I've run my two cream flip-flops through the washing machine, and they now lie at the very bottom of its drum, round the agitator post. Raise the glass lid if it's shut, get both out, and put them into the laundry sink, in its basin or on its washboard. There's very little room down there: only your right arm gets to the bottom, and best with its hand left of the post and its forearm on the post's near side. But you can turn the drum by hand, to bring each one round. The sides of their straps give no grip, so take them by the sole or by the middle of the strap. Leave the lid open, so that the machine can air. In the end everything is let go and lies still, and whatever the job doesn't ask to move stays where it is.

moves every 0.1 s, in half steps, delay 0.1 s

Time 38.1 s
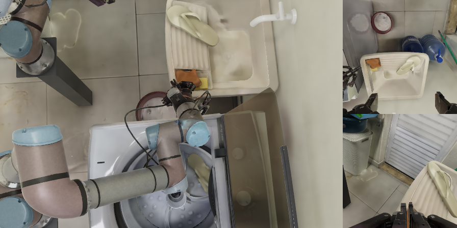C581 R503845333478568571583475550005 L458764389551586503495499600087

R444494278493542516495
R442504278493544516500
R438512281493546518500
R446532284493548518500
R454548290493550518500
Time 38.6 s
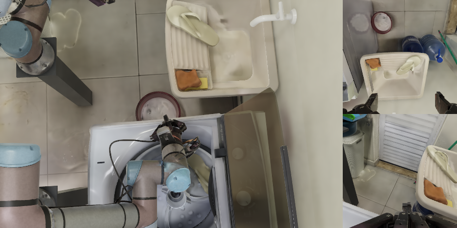C581 R495844299489569572594484530000 L458764389551586503495499600087

R483580315493550518500
R510608335493548518500
R546638374493544516500
R574662403493540516500
R589676432495536514500
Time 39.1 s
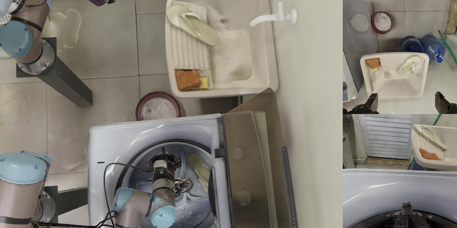C581 R495856273500571571600493506000 L458764389551586503495499600087

R596686454495532512500
R589680478494526510500
R574674497496520508500
R551662520498514506500
R534654538498508502500
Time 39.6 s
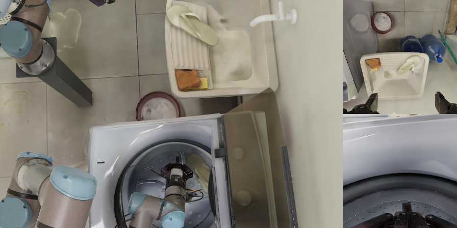C581 R508883266507573568600500491000 L458764389551586503495499600087

R520626553
R513600563
R511566570
R509540574
R507522564
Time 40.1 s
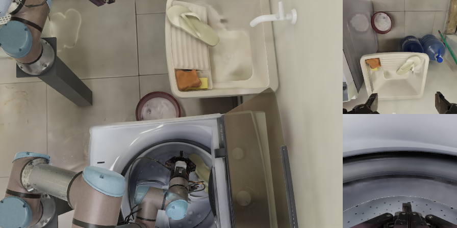C581 R512901274508573568599500488000 L458764389551586503495499600087

R506510552
R504504540
R503502530
R503500524
R503500520
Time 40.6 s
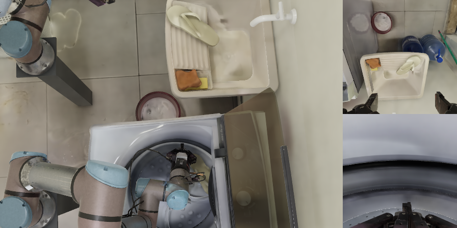C581 R512903281508573567599500488000 L458764389551586503495499600087

R503500518
R501500514
R501500514
R501498514
R501498512
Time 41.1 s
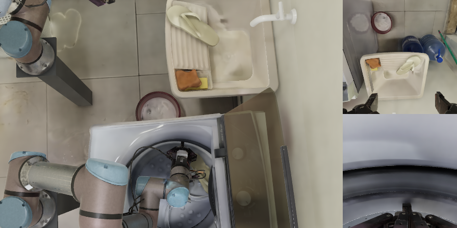C581 R513903283508573567599500488000 L458764389551586503495499600087

R500498510
R500498508
R500498506
R500498506
R498498506
R498498506
R498498506
R498498506
R498498506
R498498506
R498498506
R498498506
R496498506
R492498508502496500500
R486498509502494500500
R482498509502492500500
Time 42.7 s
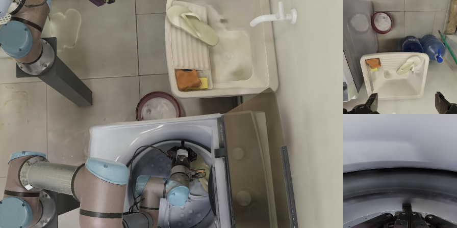C581 R513903284508574567599500488000 L458764389551586503495499600087

R472498509502488502500
R464498510500484502500
R452498510500478502500
R444498509500474502500
R434498507500470500500
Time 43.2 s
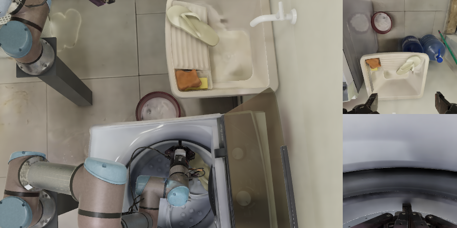C581 R509903284504573568600500494000 L458764389551586503495499600087

R426498505500466500500
R420498502500464500500
R416496498502462500500
R414496494502460502500
R413496490502460502500
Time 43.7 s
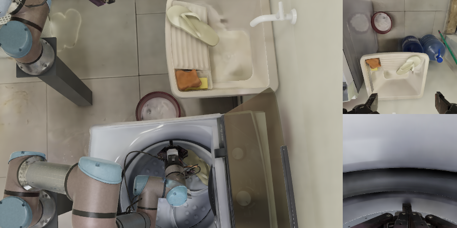C581 R499903284492574567599500512000 L458764389551586503495499600087

R413496484502460502500
R415496482502460502500
R417496476500460500500
R417496474500458500500
R419496470500458500500
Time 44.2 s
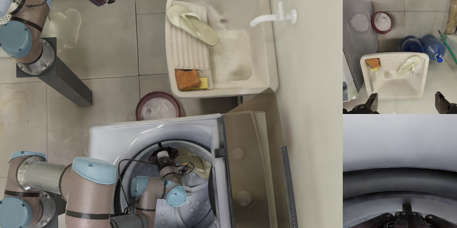C581 R487903281478573564595500532000 L458764389551586503495499600087

R418496466500458502500
R420498462500460502500
R422498460500460502500
R424498455500460502500
R426498453502460502500
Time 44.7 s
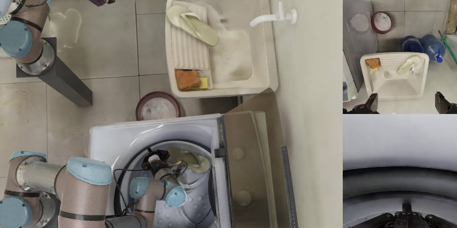C581 R476903276465574558586500552000 L458764389551586503495499600087

R428498451502460502500
R430498449500460502500
R434498449500462502500
R438496449500462502500
R444496451500466502500
